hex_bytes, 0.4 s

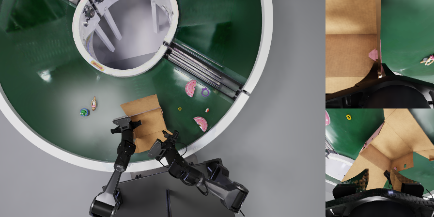R 2 974 -96, -29 84 45, -54 24 -80, 45. L -183 1094 -15, -21 74 64, -96 -2 -29, 5. Camera 1189, 1 100 4, 100 -1 0

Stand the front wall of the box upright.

9219B686A75C82F57D6E6800800800800800800FFF
